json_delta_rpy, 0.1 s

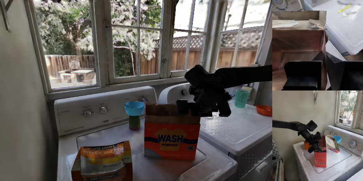R 422 -39 195, 51 -36 -78, -55 -84 2, 1. Camera 86 418 462, 85 -43 -30, -45 -89 0

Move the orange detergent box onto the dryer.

{"arm": {"position": {"x": -0.2, "y": -0.7, "z": 7.0}, "grip": 0.00}}
